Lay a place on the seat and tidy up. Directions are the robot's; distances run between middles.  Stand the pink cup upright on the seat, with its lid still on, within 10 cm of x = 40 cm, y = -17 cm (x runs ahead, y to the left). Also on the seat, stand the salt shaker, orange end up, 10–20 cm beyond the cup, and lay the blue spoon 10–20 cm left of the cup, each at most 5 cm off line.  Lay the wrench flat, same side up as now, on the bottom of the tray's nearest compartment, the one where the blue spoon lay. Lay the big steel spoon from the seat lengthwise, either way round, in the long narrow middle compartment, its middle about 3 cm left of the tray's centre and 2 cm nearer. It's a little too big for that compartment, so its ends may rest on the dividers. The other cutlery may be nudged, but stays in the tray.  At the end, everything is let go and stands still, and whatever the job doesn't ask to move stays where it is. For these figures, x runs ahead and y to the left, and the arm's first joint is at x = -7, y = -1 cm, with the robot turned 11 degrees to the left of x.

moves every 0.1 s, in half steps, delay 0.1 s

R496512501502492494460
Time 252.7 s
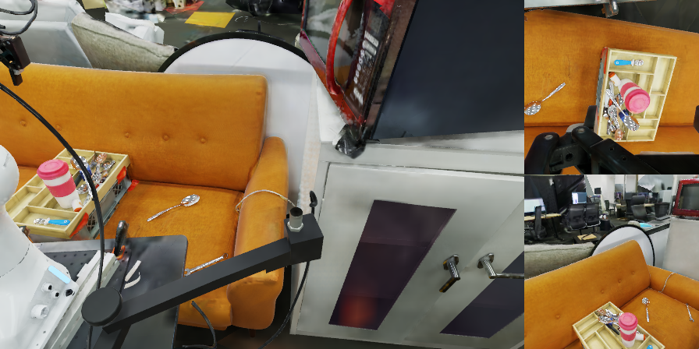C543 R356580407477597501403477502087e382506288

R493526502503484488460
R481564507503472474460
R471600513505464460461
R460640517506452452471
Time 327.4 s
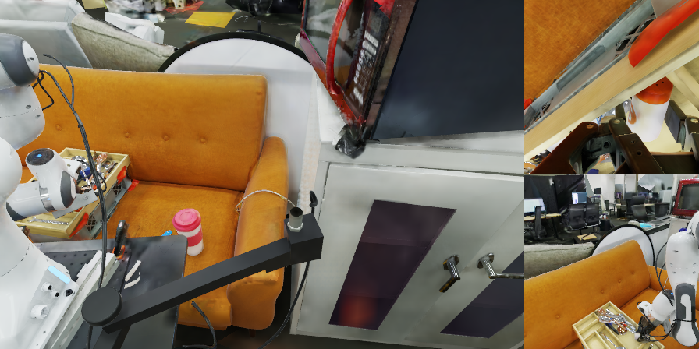C543 R326725446481594529420502440042e352568406

R500494500
R500494500
R500494500
R500494500
R500494500
R500494500
R500496500
R501496498
R501496498
R501498496
R501498496
R501498496
R501498496
R501498496500502500460
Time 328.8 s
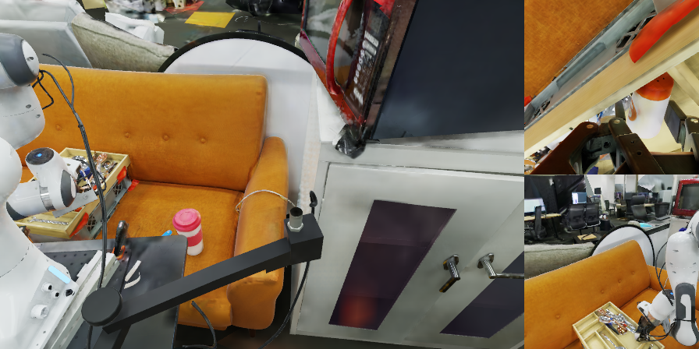C543 R326724446480594529420502440042e352568406

R501500496500502500460
R501498498500502500462
R501498498500500500469
R500498500500500500469
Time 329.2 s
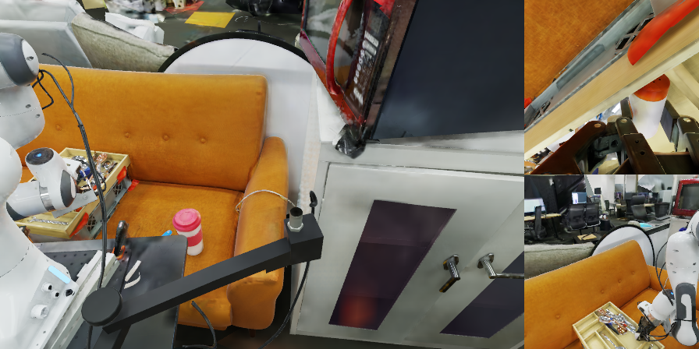C543 R326724445480594529420502441032e352568406

R500498500500500500469
R499486502
R499474502
R500446500
R500420500
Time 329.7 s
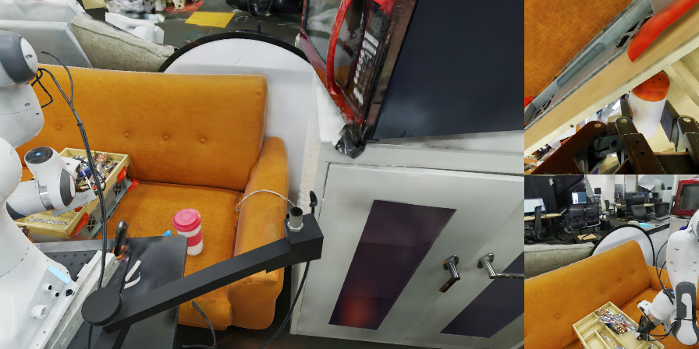C543 R326722446480594529420502441032e352566406

R532398499489488487490
R561382497479476473490
R615402500465462456490
R651420502457450448490
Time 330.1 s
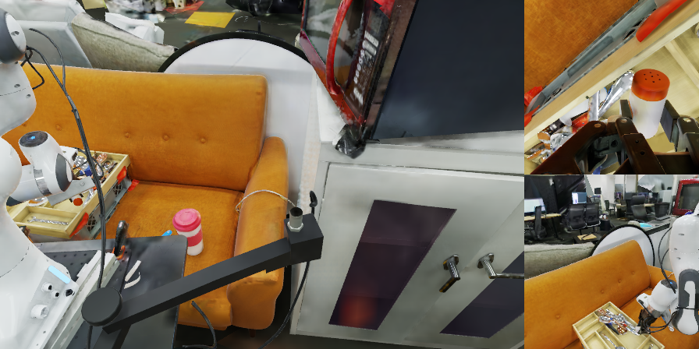C543 R330711446485596523423504436032e354553403

R674452502456442444490
R680478502458438444490
R677508507462434445490
R672528517466430444490
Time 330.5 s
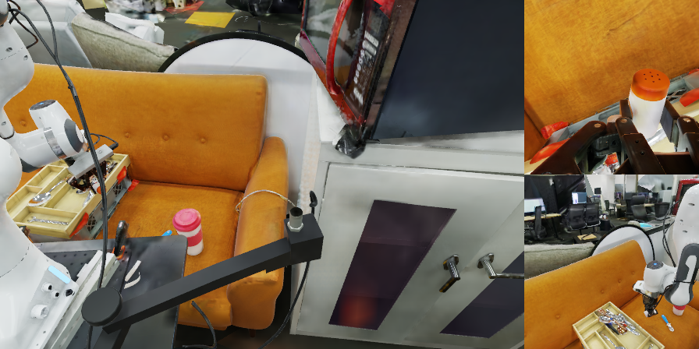C543 R356702446511599501444507417032e357538398

R666544525473428442490e435574515
R662558530475426441490e414604517
R659576533480424438490
R658588535483424437490
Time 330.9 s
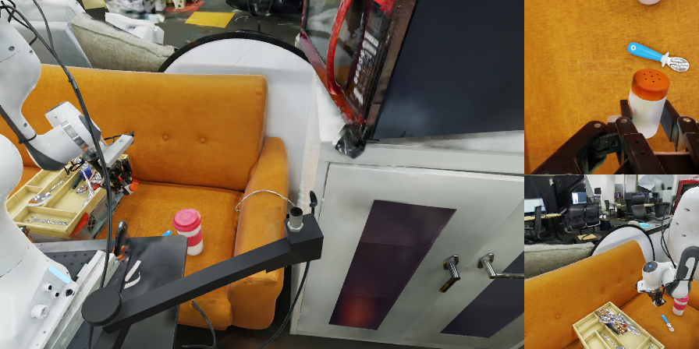C543 R384704446539592496476506403032e352544398

R657602539489428438490
R654614544494430440490
R647630547500434444490
R643644546503436445490
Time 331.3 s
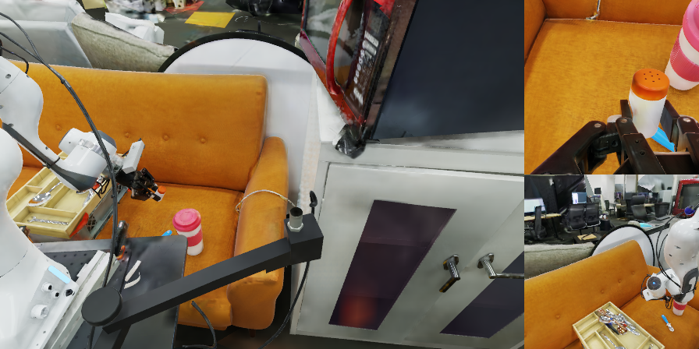C543 R409712447565576506508501400032e337566397

R615642542505446454490
R589638536505454462490e525718464
R566634532504460472490e577640508
R556626531503468476490e618582545
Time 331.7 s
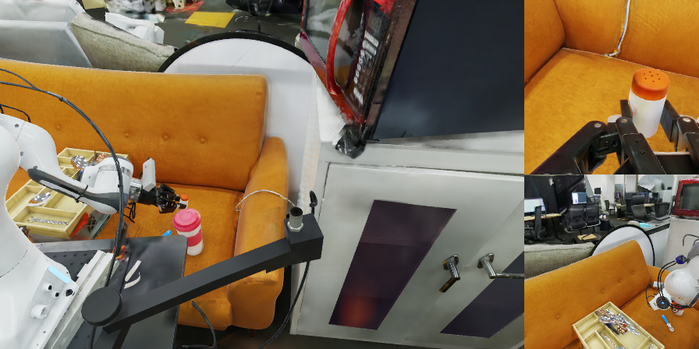C543 R427726449578558523529498404032e330597391

R544626534504474480490e653550569
R532638532502480486490
R517624526503488497490
R505604518
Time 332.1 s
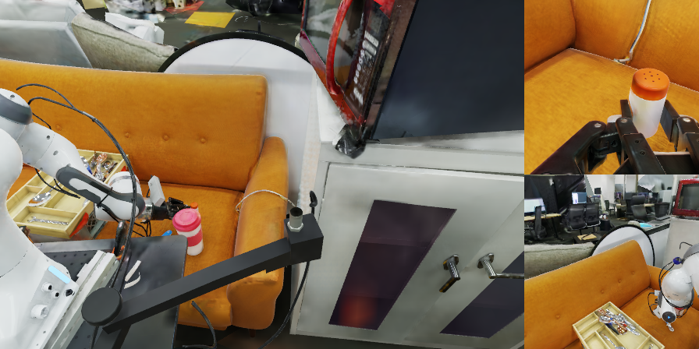C543 R434739451582546535542493410032e344605397

R497578512e607530520
R489566503
R486556498
R487548494
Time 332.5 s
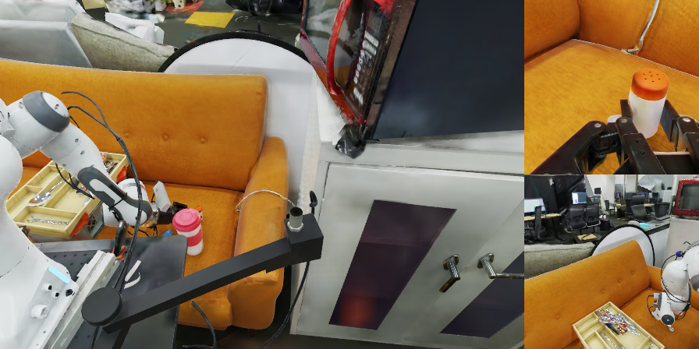C543 R436747454581546537544495410032e359607402

R488544490
R491542487e548520501
R494542486e549518502
R494542486
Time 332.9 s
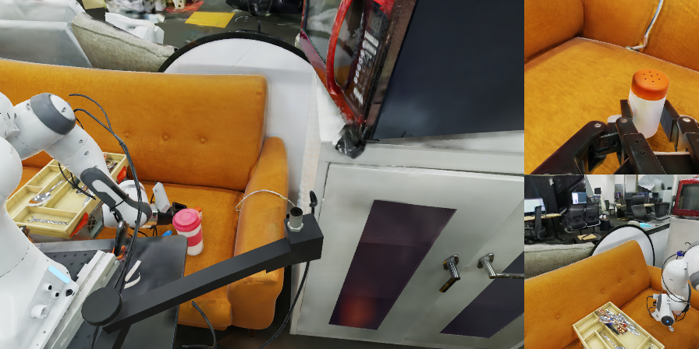C543 R435748454580545538545496411032e362607403

R496536486495504503490
R495532490495502503490
R491530489494502500490
R491530487494502500490
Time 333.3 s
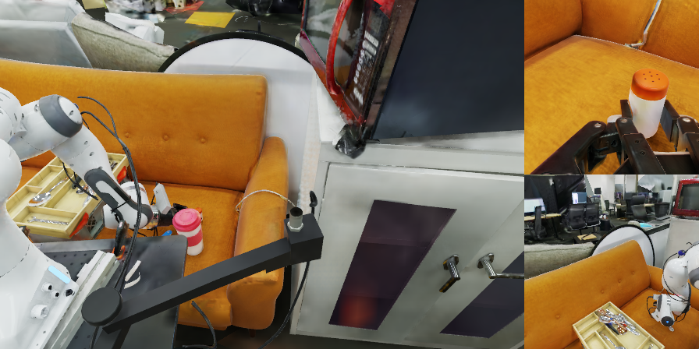C543 R435749454581546538544497410032e365608403

R493526488
R498522491
R504514495
R502512494
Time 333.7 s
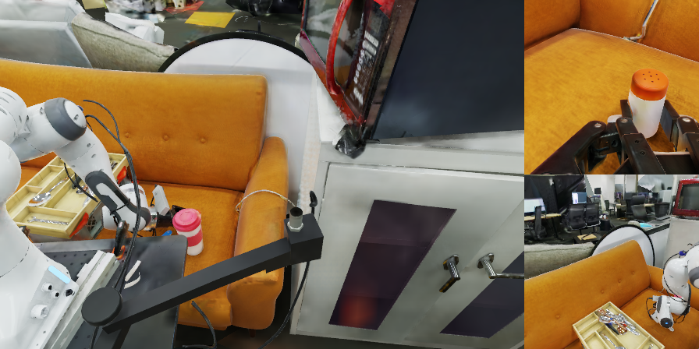C543 R434751453581546536543495410032e366608403

R500512494
R498512493
R498512493
R498510493499500504521
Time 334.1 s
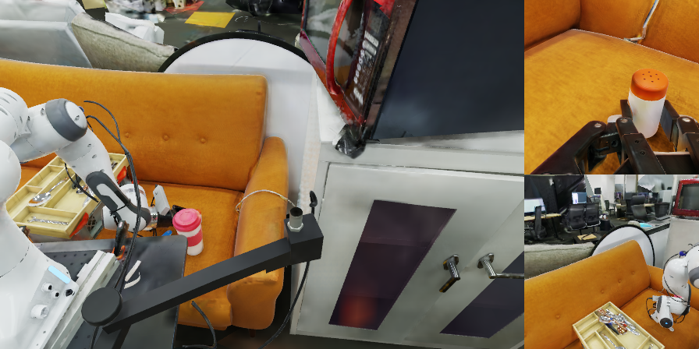C543 R435751454581546536543494410032e367609403

R498506493499500504521
R496504493499500504521
R495500494499500504514e514488508
R485490494501500502505e509476511
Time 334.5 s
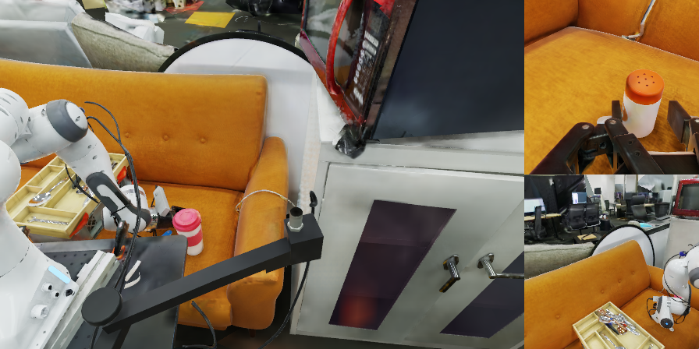C543 R434752453581546536543494410050e367609403

R478480491
R455460483
R434444475
R408414459498500506500
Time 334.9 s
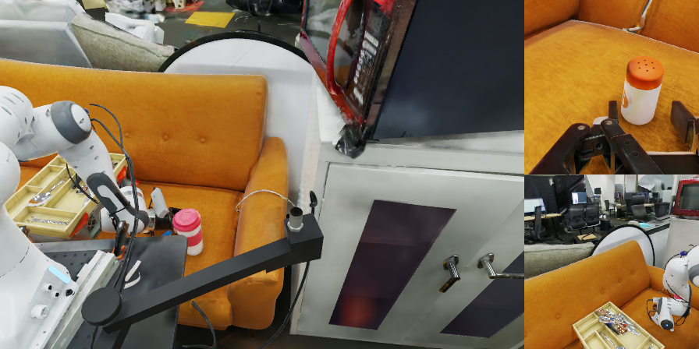C543 R431753451581547536543494410053e368608403

R389388445497500510500e431350530
R387354436495500517500e433306531
R391330431493502525500
R405312425489504532500
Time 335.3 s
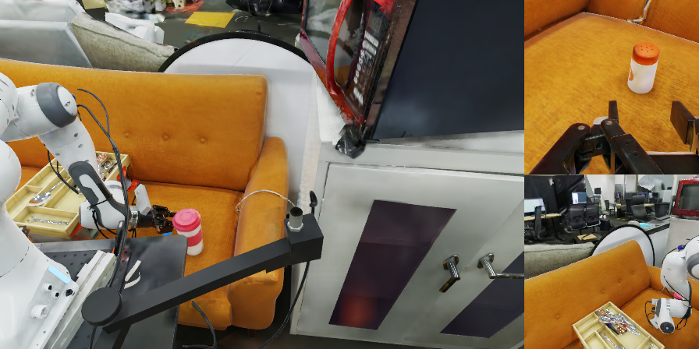C543 R416745448577552536544495410053e362594406

R414304417485506537500
R420300410483508543500
R421300404483508545500
R422302402482510547500
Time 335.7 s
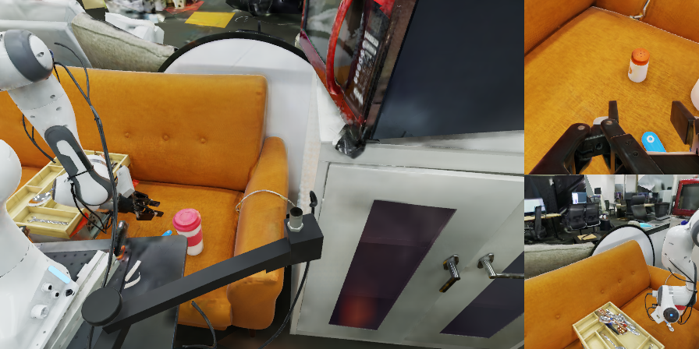C543 R402724443567567532545497411053e360566407

R425304401482510547500
R435324408484508541500
R443344415486506535500
R458380423488506528500
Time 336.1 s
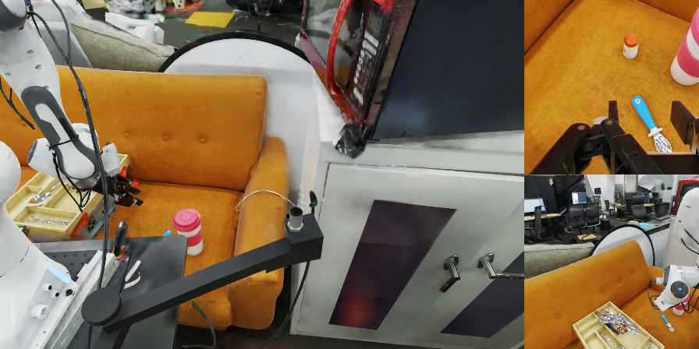C543 R392704437553581526543500410053e365540401

R466410432489506522500
R475442443492508514500
R483464451493508508500
R488476457494506507500
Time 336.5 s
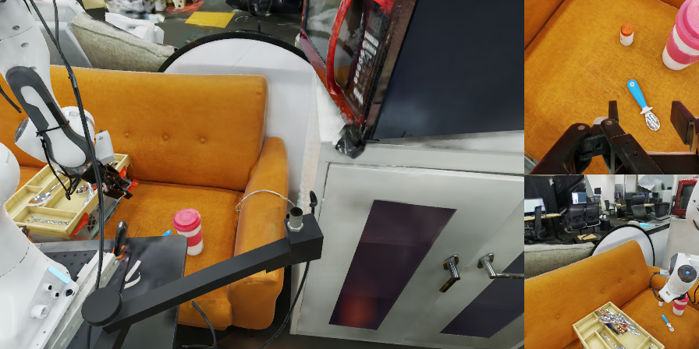C543 R388690432544587522543501410053e369526392

R488484461496506505500
R489484466496506505500
R489484468496506505500
R491482472499506504500
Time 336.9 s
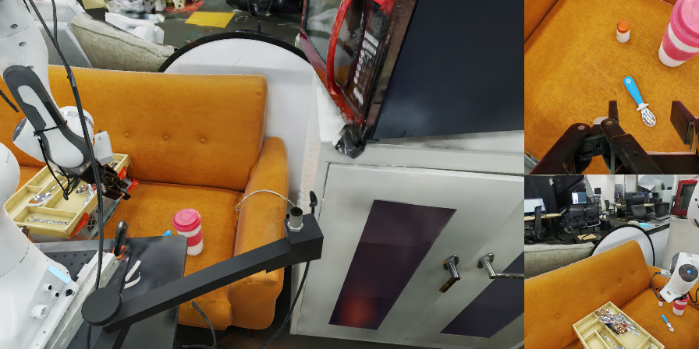C543 R387690431544587521543500410053e369525391

R495484482
R498488491
R499494498
hold
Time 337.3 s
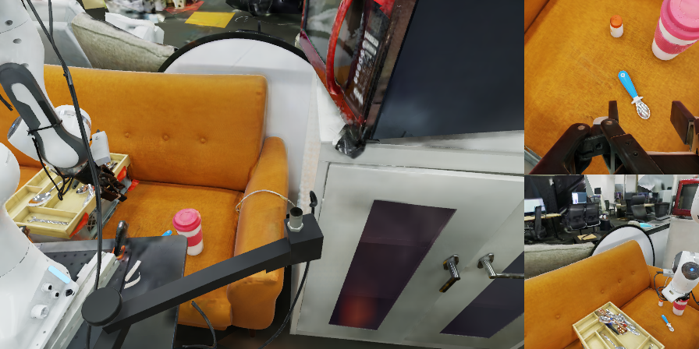C543 R386687427542589519541501409053e370522389

R499504504
R499506504
R501506502
R501506502
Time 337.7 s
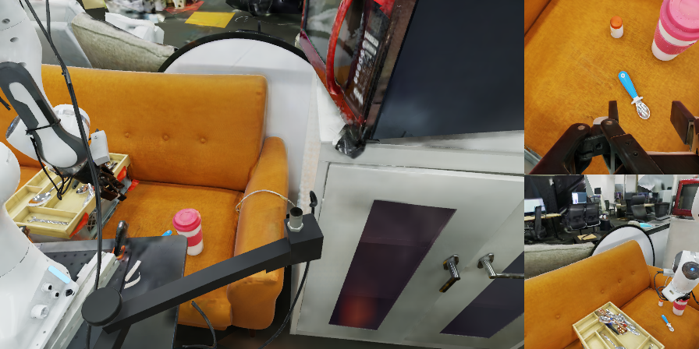C543 R386687427543588520541501409053e369522389

R501506502
R501506502
R499506502
R499506502
R499506502
R499506504
R499504504
R498502506
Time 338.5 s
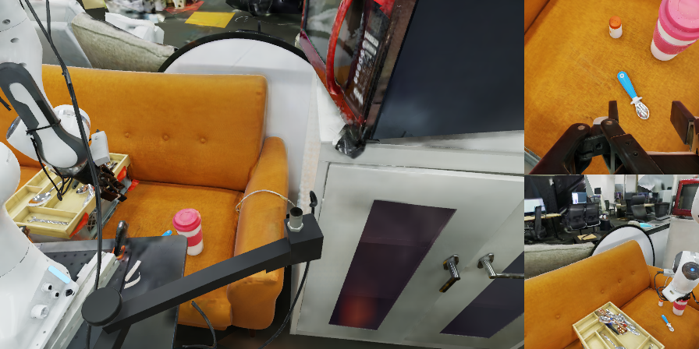C543 R386687427543588519540501409053e369522389

R499502504
hold
hold
hold
